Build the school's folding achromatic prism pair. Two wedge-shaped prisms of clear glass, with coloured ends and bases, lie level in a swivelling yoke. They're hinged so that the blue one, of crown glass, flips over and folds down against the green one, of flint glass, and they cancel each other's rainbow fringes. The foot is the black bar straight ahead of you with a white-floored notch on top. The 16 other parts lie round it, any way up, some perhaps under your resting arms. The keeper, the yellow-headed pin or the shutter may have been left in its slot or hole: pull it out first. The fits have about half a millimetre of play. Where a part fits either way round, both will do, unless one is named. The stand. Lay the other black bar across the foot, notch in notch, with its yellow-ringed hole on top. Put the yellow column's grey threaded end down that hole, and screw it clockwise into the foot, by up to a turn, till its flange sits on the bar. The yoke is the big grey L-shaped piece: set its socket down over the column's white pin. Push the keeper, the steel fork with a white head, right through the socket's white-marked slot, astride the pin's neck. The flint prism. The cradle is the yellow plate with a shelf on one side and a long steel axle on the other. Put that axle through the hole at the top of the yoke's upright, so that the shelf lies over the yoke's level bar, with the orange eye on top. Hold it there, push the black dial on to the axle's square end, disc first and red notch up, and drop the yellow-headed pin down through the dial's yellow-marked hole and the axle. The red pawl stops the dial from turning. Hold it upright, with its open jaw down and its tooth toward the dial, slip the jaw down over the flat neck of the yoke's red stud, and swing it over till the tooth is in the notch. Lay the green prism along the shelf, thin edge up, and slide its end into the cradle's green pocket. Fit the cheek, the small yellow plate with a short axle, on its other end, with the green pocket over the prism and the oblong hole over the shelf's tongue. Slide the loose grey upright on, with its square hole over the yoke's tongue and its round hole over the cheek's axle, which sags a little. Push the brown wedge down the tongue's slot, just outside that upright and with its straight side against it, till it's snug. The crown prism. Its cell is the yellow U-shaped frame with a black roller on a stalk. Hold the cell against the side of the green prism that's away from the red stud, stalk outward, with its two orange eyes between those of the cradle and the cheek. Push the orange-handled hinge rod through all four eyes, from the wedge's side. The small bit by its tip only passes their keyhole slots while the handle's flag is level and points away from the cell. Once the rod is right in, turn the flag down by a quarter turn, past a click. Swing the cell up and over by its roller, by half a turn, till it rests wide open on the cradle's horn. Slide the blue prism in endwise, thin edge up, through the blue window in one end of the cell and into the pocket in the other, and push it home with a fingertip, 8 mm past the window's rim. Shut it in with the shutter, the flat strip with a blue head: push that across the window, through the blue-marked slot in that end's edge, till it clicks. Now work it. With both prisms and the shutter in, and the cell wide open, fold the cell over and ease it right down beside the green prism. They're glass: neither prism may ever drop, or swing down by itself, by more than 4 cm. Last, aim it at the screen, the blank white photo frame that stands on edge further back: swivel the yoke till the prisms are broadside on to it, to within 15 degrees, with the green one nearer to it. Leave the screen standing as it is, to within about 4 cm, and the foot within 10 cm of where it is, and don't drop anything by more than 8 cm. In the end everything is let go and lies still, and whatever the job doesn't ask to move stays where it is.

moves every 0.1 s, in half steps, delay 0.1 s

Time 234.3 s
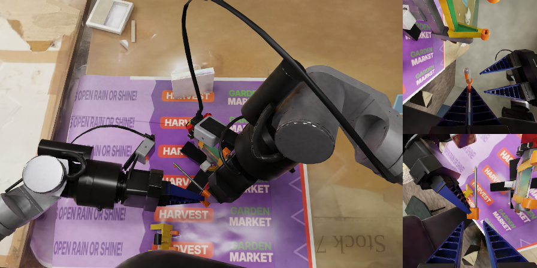C570 R507661276453587485560544567037e590600253 L503666275598521495521404519006e390640235

R519528490495526527500 L504524501471492510495
R514526489495526527500 L506524499471492510495
R516526489495526527500 L506524501471494510495
R516524489495526527500 L506522501471494510495
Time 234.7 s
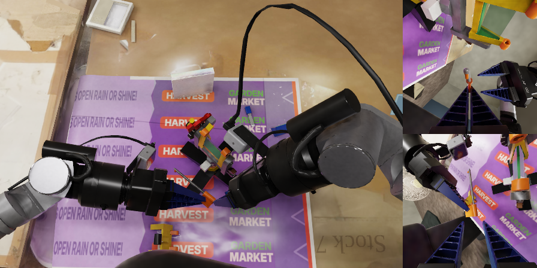C570 R510666275436576493561557554037e601607240 L504670275596526495526412541006e389639238

R517524491493526528500 L506522501471492510495
R517524491493526528500 L506524499471492510495
R519526492495528527500 L506524501471492510495
R519528494495528527500 L506524501471492510495
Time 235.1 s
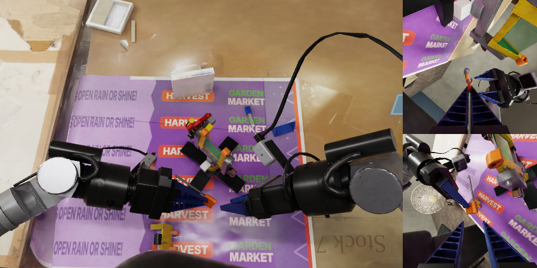C570 R513672273421561503557572541037e608613224 L505675275595532493529426561006e389638241

R521528494495528527500 L506524501471492508495
R522528496495528527500 L506524499471494508495
R522528496493528526500 L506522501471492510495
R520526496493528526500 L506522501469492510495
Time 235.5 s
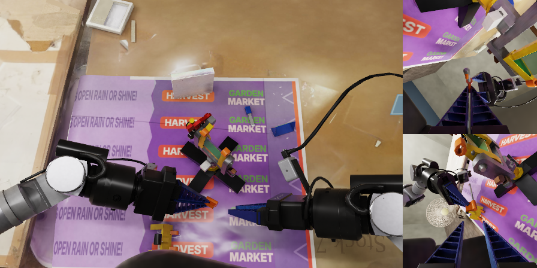C570 R517677272412544518547583529037e609620209 L506680276593536491529443577006e390638244

R522528496495528527500e475552432 L506524501471494510495e512506512
R522528498495528527500e467556433 L506522501471494510495e514508510
R505522503495518517500 L506516499479494506495
R487514509497508507500 L504510499486496503495
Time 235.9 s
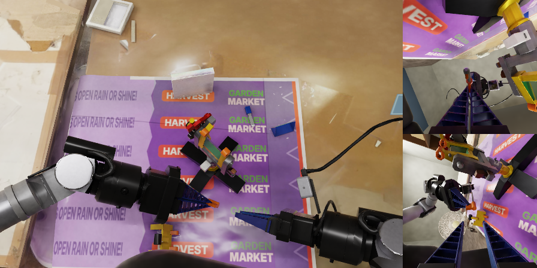C570 R520683270410528533535592518037e604630197 L507685276591540488528463589006e392638247

R482508512499504504500 L504508499490498502495
R483508509 L504504499492498501495
R487506509500504502500 L504504497494498501495
R487504509 L504504499494498501495
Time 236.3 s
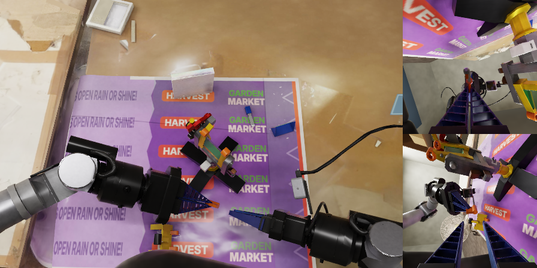C570 R517685272410525535533593516037e601634196 L507686276590541487527470591006e393639248

R489506506498502502500 L504504501494498501495
R489506506498502502500 L504502501494500501495
R491504506 L504502499494500501495
R495500505
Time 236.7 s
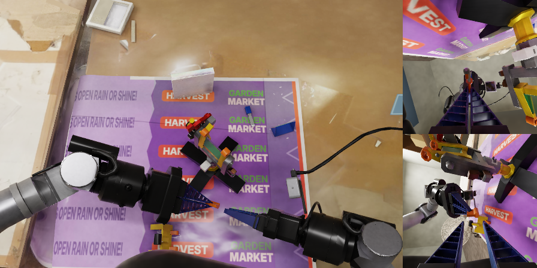C570 R514686273410524536531594515037e600636197 L507687276590542486527474593006e394639249

R499498504
hold
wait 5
R491504504
R483506505
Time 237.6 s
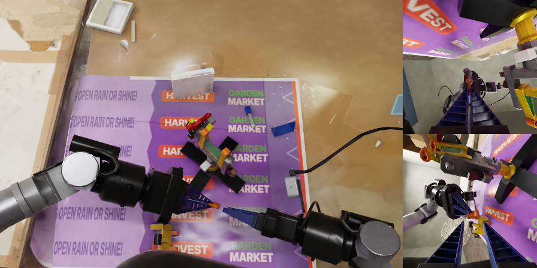C570 R514686273410524537531594515037e599636197 L508687276590542485527475593006e394639249

R481506506500502502500
R485506505
R492506501
R494506503
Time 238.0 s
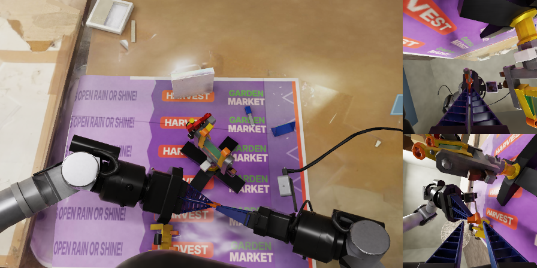C570 R510687274410523537531594515037e598638198 L508687276590542485527475593006e394639249

R491506506
R487504507
R489504504
R494504503500500500463
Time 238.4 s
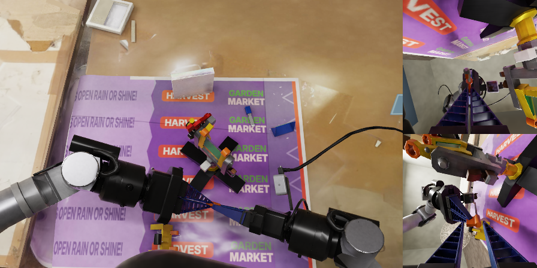C570 R508688275410523538531594515037e597639199 L508687276590542485527475593006e394639249

R498502500500500500463
R500500500500500500474
R500500500500500500474
R500500500500500500474
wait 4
L500500500500500500514
L500500500500500500512
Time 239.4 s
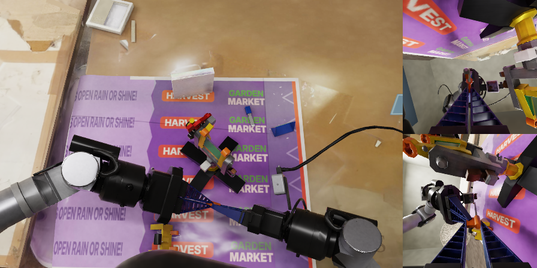C570 R508688275410524537531594515026e597639199 L508687276590542486527475593007e394639249

L500500500500500500508
hold
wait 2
L486494503
L476490504
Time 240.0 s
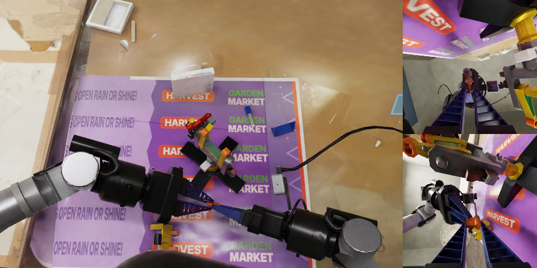C570 R508688275410524537531594515026e597639199 L507687276590541485527475593017e393639249

L474492505
L480494502
L482494501
L484494501
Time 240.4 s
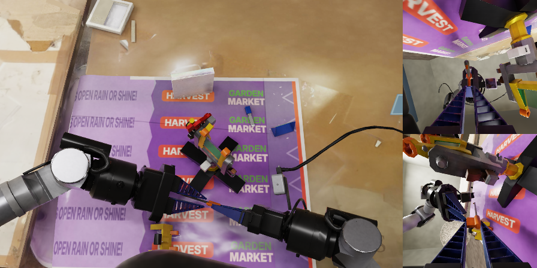C570 R508688275410524537531594515026e597639199 L503685277590541486527475593017e391637248

L484494501
L484496501
L486496503
L492498501
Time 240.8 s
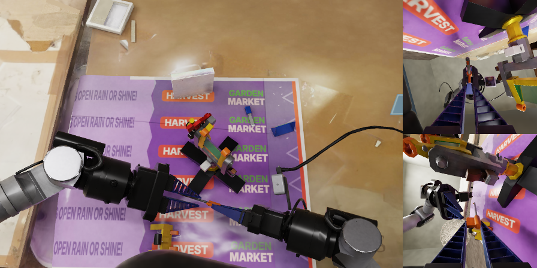C570 R508688275410524537531594515026e597639199 L500684277590541486527475593017e390635247

L496500501
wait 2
R510492500489504508490 L491504496507508503509
R518486499477508519490 L482510493511518504509
R526488499471512520490 L481512496513520504505
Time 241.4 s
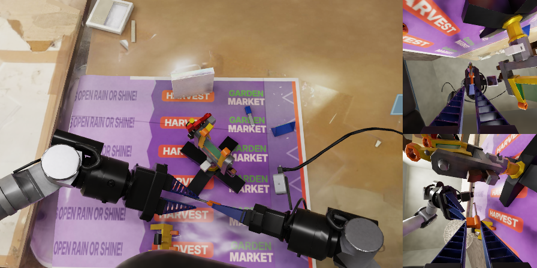C570 R508686275410521538526596509026e597639199 L499685276589543483531472591023e389635248

R526488499471512520490 L483512495513520504500
R524486497474510521490 L484512493513520504500
R524488497474510521490 L482512493513520504500
R526488497471512520490 L482514493513520506500
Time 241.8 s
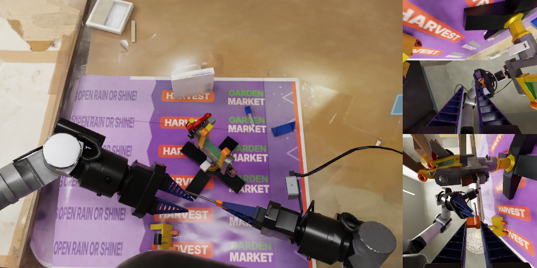C570 R513683275410515541510599488026e597639196 L495687275584547474545465582025e391634252

R526488497471512520490 L483514495513520506500
R524486497474510521490 L482512493513522504500
R524486497472510522490 L480514494513522504500
R526488497472512522490 L482514493513520504500
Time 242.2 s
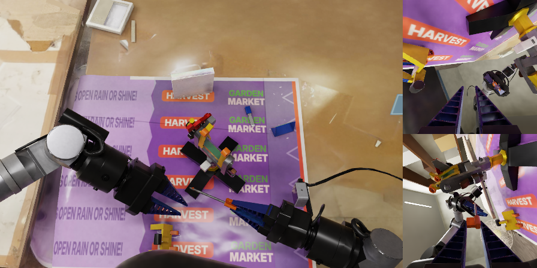C570 R517679275411509545493594467026e598638194 L491689273578552466558459570025e392633255

R524486497474512521490e497498476 L482512493513520504500
R524488497473510519490 L482512493513520506500
R524484499474510521490 L483512495513520506500
R524484497472510522490 L482512493513522504500
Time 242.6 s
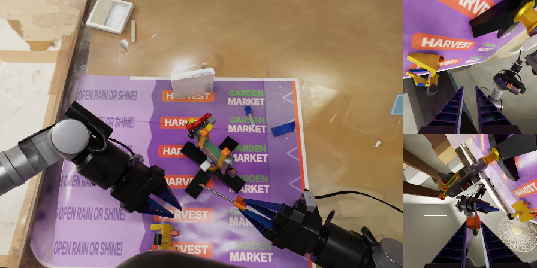C570 R522676275414505551475583450027e598637190 L488692271571558460569455557025e393632258

R524484496472510522490 L482512493513522504500
R522484498474510521490e494498469 L482512493513520504500
R522486498474512521490e489500465 L482512493513520504500
R524482497474512521490 L482512491513522506500
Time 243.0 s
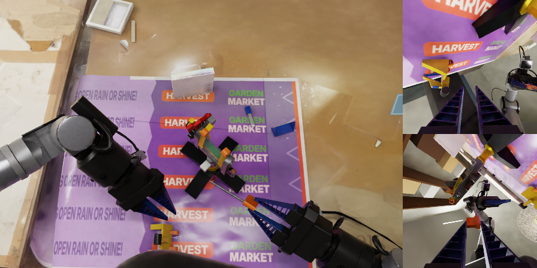C570 R527673275418503556459565437027e598635185 L484694270563564456577452541025e395631261

R524484497474510521490 L482512493513522506500
R522484498473510519490 L482512493513522504500
R522486496471510520490e489496461 L482512493513522504500
R522484496474510521490e482500457 L482512493513520504500
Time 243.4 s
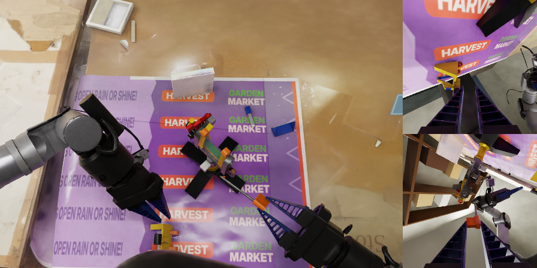C570 R532669274422503562445543429027e599632180 L480697268554570453584451524025e396630264

R526482499475514521490 L482510493513520504500
R524484499474512521490 L480510492513522504500
R522484496474510521490 L482510493513522504500
R514490497484506511490e485500472 L489508496509512502500e504504499
